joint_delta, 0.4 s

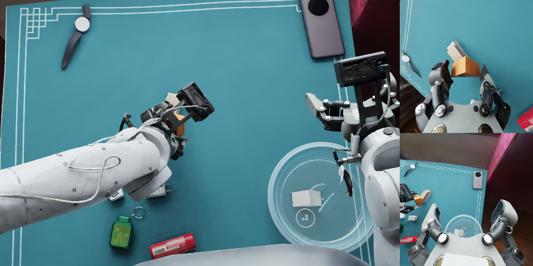R joints -88 -79 93 -127 -78 -4 64, 461 -251 284, 82 10 -56, 14 -99 3, 121. L joints 16 -69 21 -79 28 21 -33, 470 45 75, 48 -21 -85, -77 -56 -30, 64. Camera 185 6 1092, 25 -2 -97, -7 -100 0

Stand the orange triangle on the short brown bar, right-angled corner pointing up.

L592524440529490581662459
